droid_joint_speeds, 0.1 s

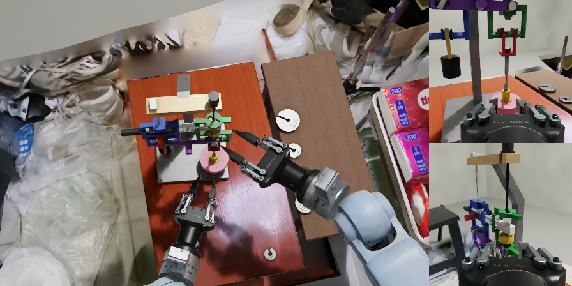R joints -76 55 18 112 23 -9 -24, 443 -69 272, 67 70 -25, 73 -69 0, 38. L joints 37 -60 64 -86 -37 -25 -51, 417 -17 89, 89 -37 -26, -38 -92 0, 32. Camera 108 6 1352, 30 -4 -95, -13 -99 0

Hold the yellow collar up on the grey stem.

[0.00, 0.00, 0.00, 0.00, 0.00, 0.00, 0.00, 0.63, 0.00, -0.14, -0.04, 0.12, -0.03, 0.00, -0.07, 0.70]
